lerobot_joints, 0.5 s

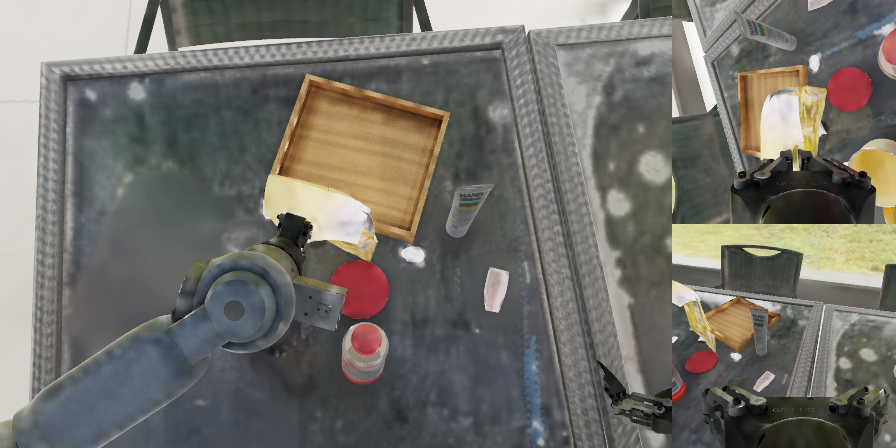R joints -120 72 71 135 21 -33 -37, 308 -338 238, 79 23 -56, 27 -96 0, 102. L joints 32 -55 23 -116 54 40 77, 491 42 207, 54 -22 -81, -75 31 -59, 9. Camera 131 29 1211, 34 -2 -94, -7 -100 0
{"right_j1.pos": -119.7, "right_j2.pos": 71.8, "right_j3.pos": 71.1, "right_j4.pos": 135.2, "right_j5.pos": 21.0, "right_j6.pos": -32.5, "right_j7.pos": -37.3, "right_grip.pos": 100, "left_j1.pos": 32.3, "left_j2.pos": -54.7, "left_j3.pos": 23.2, "left_j4.pos": -116.4, "left_j5.pos": 54.5, "left_j6.pos": 39.9, "left_j7.pos": 77.1, "left_grip.pos": 8}

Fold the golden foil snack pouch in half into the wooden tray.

{"right_j1.pos": -119.7, "right_j2.pos": 71.8, "right_j3.pos": 71.1, "right_j4.pos": 135.2, "right_j5.pos": 21.0, "right_j6.pos": -32.5, "right_j7.pos": -37.3, "right_grip.pos": 100, "left_j1.pos": 31.6, "left_j2.pos": -69.4, "left_j3.pos": 19.8, "left_j4.pos": -92.0, "left_j5.pos": 56.8, "left_j6.pos": 28.7, "left_j7.pos": 68.8, "left_grip.pos": 0}
